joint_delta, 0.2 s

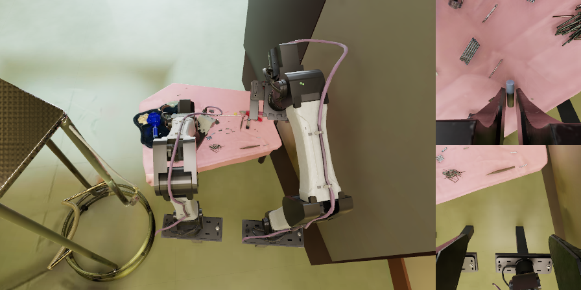R joints 13 86 110 -87 6 12, 275 -85 302, 48 1 -88, 1 -100 -1, 87. L joints 7 94 54 -38 9 36, 285 170 16, 21 -12 -97, -50 -86 0, 11. Camera -136 42 906, 46 3 -89, 7 -100 0

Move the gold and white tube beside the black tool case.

L507519495514527507522
